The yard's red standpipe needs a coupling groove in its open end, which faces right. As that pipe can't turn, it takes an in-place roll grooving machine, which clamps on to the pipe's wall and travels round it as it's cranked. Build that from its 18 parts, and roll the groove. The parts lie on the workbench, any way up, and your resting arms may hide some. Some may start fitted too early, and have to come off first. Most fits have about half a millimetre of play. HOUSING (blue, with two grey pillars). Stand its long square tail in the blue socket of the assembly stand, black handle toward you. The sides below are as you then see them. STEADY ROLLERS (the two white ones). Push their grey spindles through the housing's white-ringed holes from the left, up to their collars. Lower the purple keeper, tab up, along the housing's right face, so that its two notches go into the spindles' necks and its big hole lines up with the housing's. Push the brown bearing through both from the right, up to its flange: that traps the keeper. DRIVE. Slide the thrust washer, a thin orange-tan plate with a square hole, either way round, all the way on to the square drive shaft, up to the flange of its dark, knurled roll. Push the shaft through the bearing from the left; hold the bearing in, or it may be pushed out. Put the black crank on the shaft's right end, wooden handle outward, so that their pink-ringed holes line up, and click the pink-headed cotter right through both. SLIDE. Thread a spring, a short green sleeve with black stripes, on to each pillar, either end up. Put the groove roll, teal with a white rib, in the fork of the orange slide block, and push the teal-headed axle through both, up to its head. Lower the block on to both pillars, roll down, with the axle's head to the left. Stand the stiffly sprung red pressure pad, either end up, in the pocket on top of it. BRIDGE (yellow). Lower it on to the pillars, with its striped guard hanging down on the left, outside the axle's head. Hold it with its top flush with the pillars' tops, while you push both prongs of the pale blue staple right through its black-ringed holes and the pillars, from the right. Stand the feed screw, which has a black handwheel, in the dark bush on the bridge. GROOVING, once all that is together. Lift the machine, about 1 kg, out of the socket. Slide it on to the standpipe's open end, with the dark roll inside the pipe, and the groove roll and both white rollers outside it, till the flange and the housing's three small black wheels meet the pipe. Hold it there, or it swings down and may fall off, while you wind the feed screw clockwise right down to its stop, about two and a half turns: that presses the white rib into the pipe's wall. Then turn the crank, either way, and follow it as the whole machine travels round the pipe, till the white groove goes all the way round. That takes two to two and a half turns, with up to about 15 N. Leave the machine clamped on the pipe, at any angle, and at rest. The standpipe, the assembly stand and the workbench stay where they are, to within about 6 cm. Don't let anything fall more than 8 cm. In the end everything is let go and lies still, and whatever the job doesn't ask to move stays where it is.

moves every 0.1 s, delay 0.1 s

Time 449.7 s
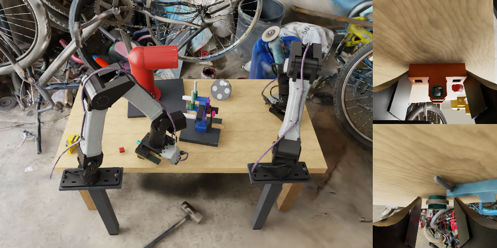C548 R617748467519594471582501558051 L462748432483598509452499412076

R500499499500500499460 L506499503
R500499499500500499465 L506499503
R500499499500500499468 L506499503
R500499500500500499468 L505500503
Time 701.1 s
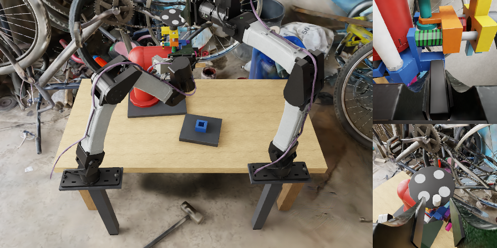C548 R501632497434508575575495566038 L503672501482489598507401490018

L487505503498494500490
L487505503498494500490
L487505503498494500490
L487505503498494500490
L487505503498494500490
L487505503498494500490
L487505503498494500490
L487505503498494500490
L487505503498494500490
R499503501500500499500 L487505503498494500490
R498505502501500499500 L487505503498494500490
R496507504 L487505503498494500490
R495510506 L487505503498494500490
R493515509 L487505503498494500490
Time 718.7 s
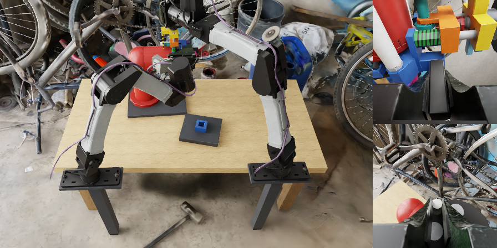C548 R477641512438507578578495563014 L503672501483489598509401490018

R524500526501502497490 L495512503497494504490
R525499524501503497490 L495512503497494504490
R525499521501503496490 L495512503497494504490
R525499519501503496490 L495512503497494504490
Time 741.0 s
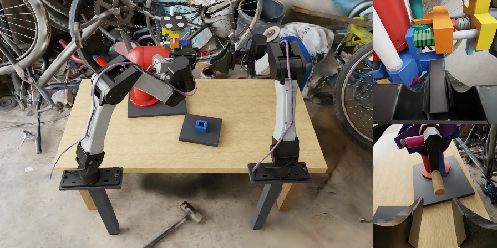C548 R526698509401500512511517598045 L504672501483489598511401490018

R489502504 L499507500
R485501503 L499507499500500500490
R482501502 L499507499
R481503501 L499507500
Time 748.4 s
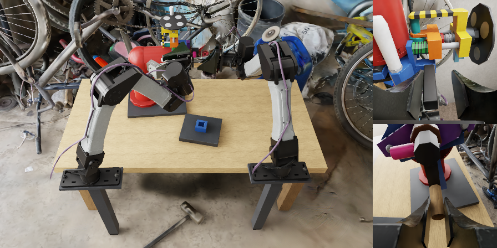C548 R515701510401500512512516598019 L496669493471486595504401486043

L532509466500512505500
L535509464500514505500
L539513465500515508500
L543516465499516511500
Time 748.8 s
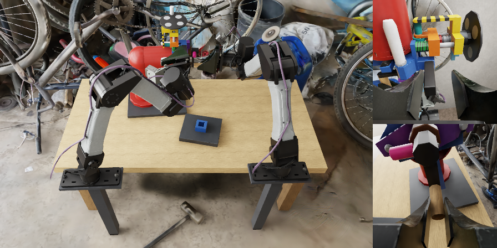C548 R515701510401500513513516598019 L495669486468488594504401489043

R500500498 L549529465495518519495
R500500497 L553541464491520528495
R500500497 L552556468486523540494
R500500497 L547576475479524554500
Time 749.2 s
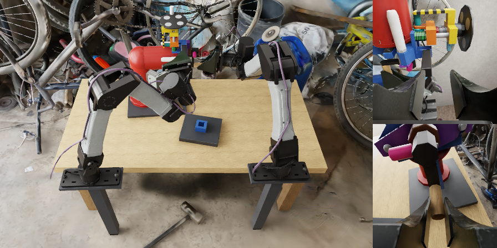C548 R515701510401500513513516598019 L498665477473489596501401488038

R500500497 L538599483473523566500
R500500497 L535615483469524573500
R500500498 L528625479466524577500
R500500498 L519631473463525580500
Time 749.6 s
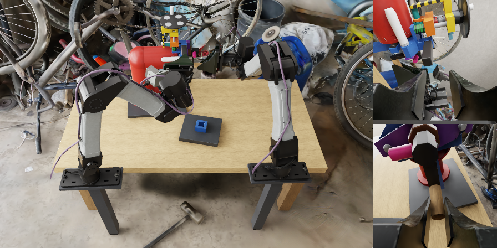C548 R515701510401500513513516598019 L499671475481494598530405500036

R500500498 L510634467460525582500
R500500498 L502637461457526585500
R500500498 L493640454455526587500
R500500498 L484643448452526590500
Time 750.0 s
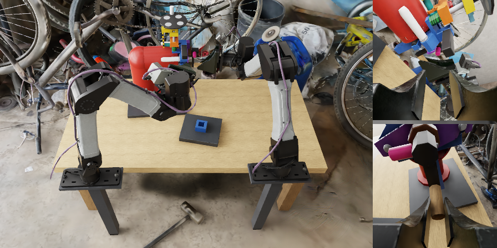C548 R515701510401500513513516598019 L500679474487502599555417509036

R500500498 L477641444451525591500
R500500498 L470638441450525591500
R500500498 L469627442453523585500
R500500498 L470615443456522579500
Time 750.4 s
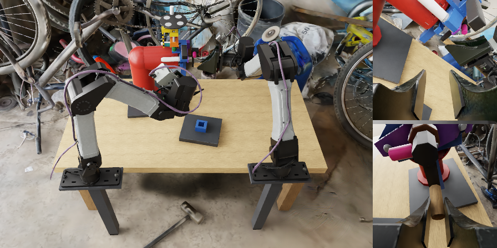C548 R515701510401500513513516598019 L499693470492515598580442515036

R500500498 L475598449461520568500
R500500498 L479586455467517557500
R500499498 L480578460471515548500
L480573464475512540500
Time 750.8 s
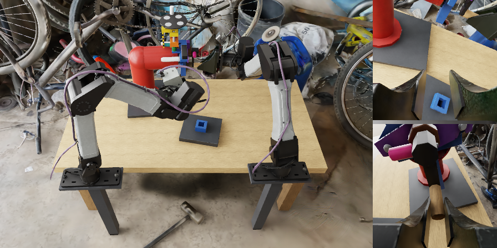C548 R515701510401500513513516598019 L498700465494527596594468515036

L482569468477510536500
L483565469479510533500
L485563470480510531500
L485564470480509531500
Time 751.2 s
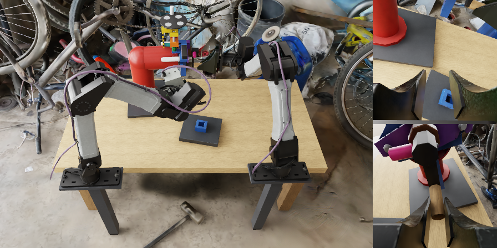C548 R515701510401500513513516598019 L498703463495530595596474513036

L482561473481508530500
L478556479483505528500
L475543484486503524500
L475531487490501521500
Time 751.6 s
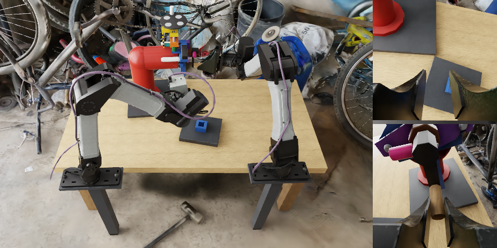C548 R515701510401500513512516598019 L499712460497538592599485509036

L476521490493500517500
L478515492494499515500
L480511493495499513500
L483509494496499511500
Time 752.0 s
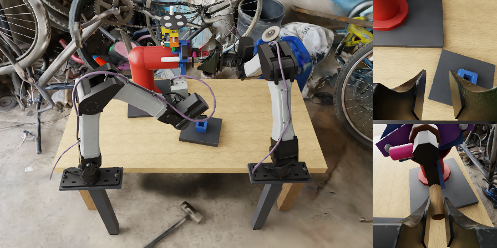C548 R515701510401500512512516598019 L496716458494542590599494509036

L487506496497500509500
L490504497498500507500
L493502498499500505500
L496501499
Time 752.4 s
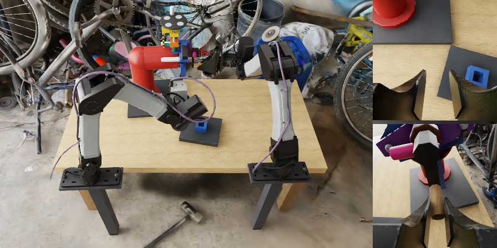C548 R515701510401500512512516598019 L493717457492544589600500509036

hold
hold
hold
hold
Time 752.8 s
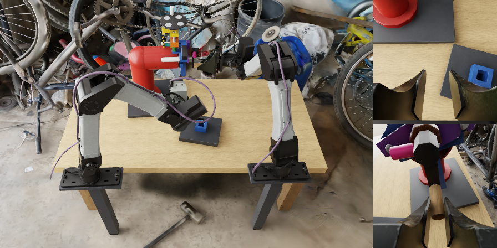C548 R514701510401501512512517598019 L493717457491544589600501509036

hold
R496501507499500501490
R491503513498501501490
R491503518498500500490
R492504520498500500490
R492503522
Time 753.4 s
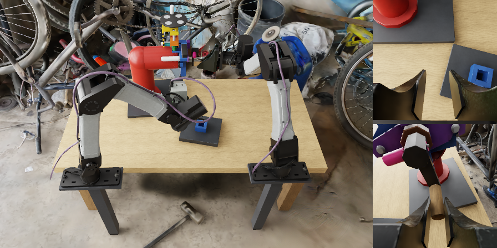C548 R514701514401501512512519597019 L493717457491544589600501509036

R492502523
R491501523
R490500523498500499490
R490498523
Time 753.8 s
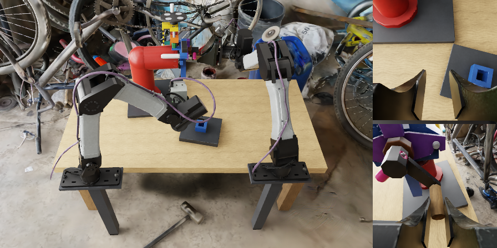C548 R514698522401501512512519597019 L493717457491544589600501509036

R489498522
R488497519
R488496518
R487495515
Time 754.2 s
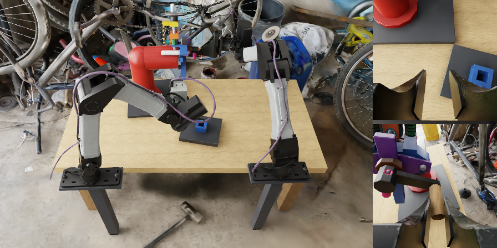C548 R515693529401501512512521597019 L493717457491544589600502509036

R487495515
R487496512500500500490
R487495511
R487495510501501500490
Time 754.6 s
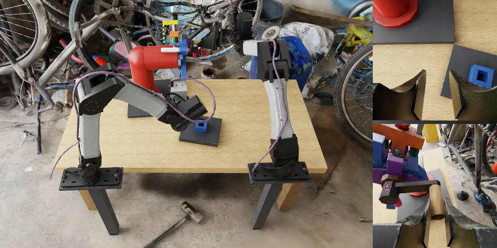C548 R514687533401501511511520597019 L493717457491544589600502509036

R488494509503501500490
R488495508504502501490
R488495508506502501490
R488499507505502501490
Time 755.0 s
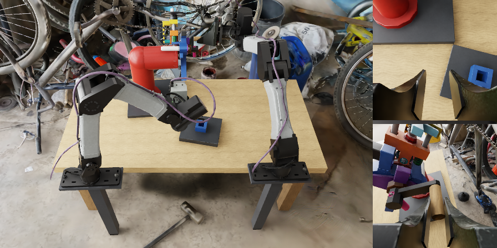C548 R514684533401501510510521597019 L493717457491544589600501509036

R489500507505502501490
R489501507505502501490
R489501507505502501490
R489502507505502501490
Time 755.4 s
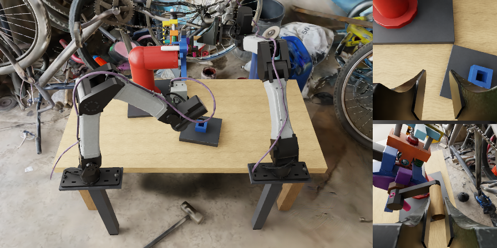C548 R514684533401501510510521597019 L493717457491544589600501509036

R489502507505502501490
R489502506504503501490
R490502506504503501490
R491503505502503500490
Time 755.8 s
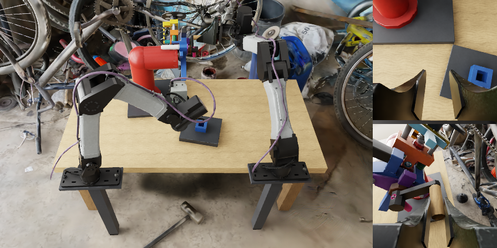C548 R514683534400500509509517598019 L493717457491544589600501509036

R491505505501503500490
R491506505501503500490
R491507505500504500490
R491508505500504500490
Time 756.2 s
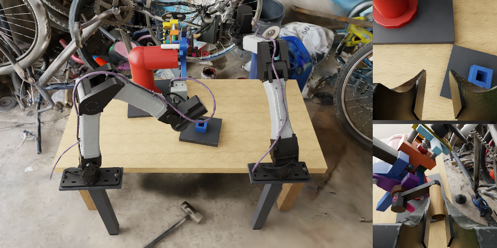C548 R513682534400500509509517598020 L493717457491544589600501509036

R492508505500504500490
R492508505500503500490
R492508505500504500490
R492508504499503500490
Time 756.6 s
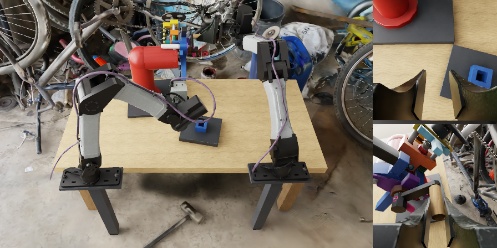C548 R513682534400500509509516598020 L493717457491544589600501509036

R492507504499503500490
R492508504499504500490
R492508504499504500490
R492508504499504500490
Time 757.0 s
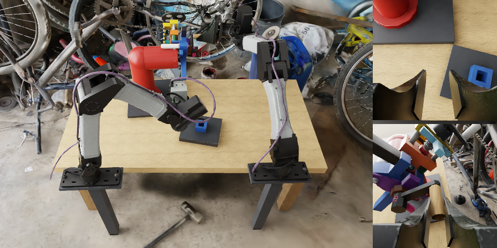C548 R513682534400500509509515598020 L493717457491544589600501509036

R492508504499504500490
R492509504498504500490
R492509504498503500490
R492509504498504500490
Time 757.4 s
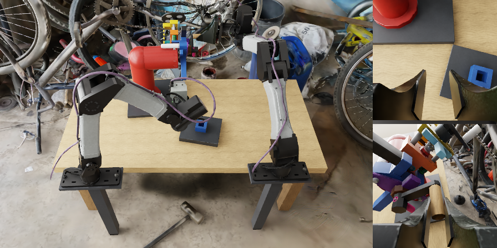C548 R513682534400499509509515598020 L493717457491544589600501509036

R492509504498504500490
R493509504498504500490
R493509504498504500490
R493509504498504500490
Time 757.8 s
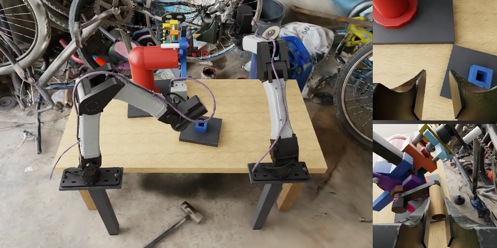C548 R513682534400499509509514599020 L493717457491544589600501509036

R493509504498504500490
R493509504497503499490
R493510504497504499490
R493512503501502498490
R493515502505501496490
R493515501510500494490
R493514499512499493490
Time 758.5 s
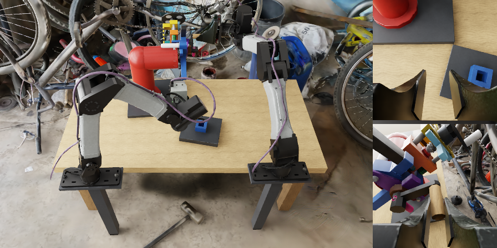C548 R513682535400500509509508599020 L493717457491544589600501509036

R494512498514498493490
R496511496515497492490
R496509494517497492490
R497506493518496492490
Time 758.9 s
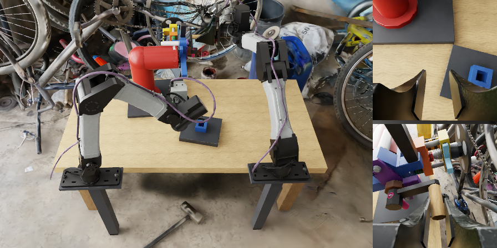C548 R512685536400506508507486599021 L493717457491544589600501509036

R498503492519496492490
R499498491521495492490
R499494490522495493490
R500490490522494494490
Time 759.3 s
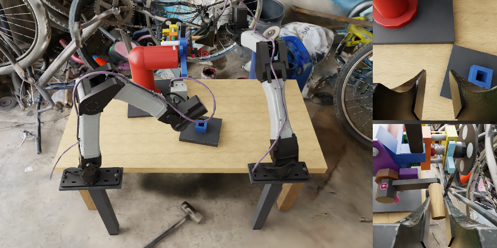C548 R511687537401511508504467594021 L493717457491544589600501509036

R500488490521494494490
R499486489521494495490
R499486489519494496490
R499485489518494497490
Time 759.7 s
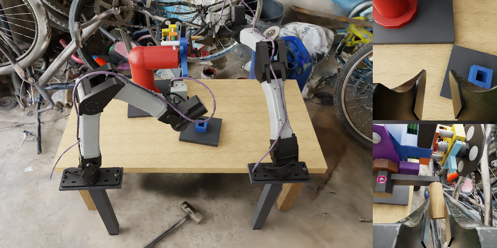C548 R511687538402516509499447585020 L493717457491544589600501509036

R498483489515494498490
R498481488513494499490
R498481488508495500490
R499481487505495501490
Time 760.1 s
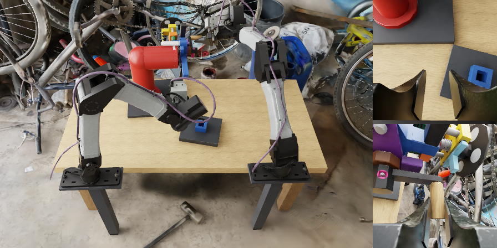C548 R511687539402519509495437577019 L493717457491544589600501509036

R499481487503495502490
R499481487502495502490
R499481486501495502490
R499481486501495502490
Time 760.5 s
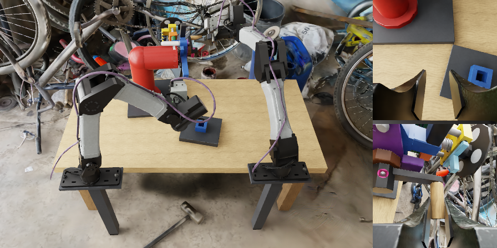C548 R511687539402519510495435576019 L493717457491544589600501509036

R499482487501495502490
R499483488501495503490
R499485489500495503490
R499488491500496503490
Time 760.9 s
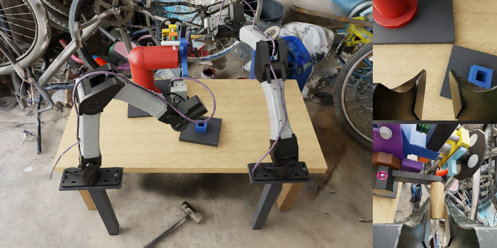C548 R511685538403520510494435576019 L493717457491544589600501509036

R498491492500496503490
R498494494500496503490
R498496495500497502490
R498498497500498502490
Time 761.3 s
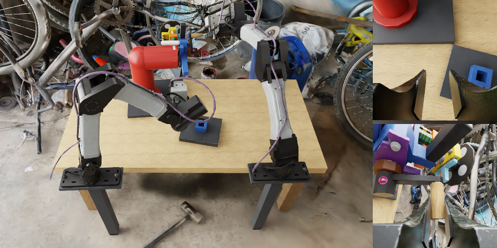C548 R511683537402519508494435576019 L493717457491544589600501509036

R498499497
R498500498
R498500498
R498500499
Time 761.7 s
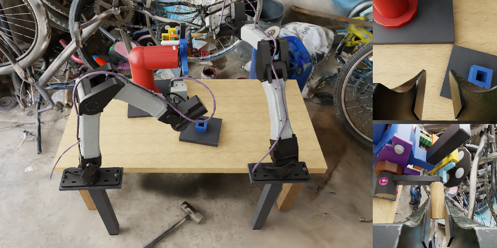C548 R511683536402518508494434575019 L493717457491544589600501509036

R498500499
R498500499
R498500499
R498500499
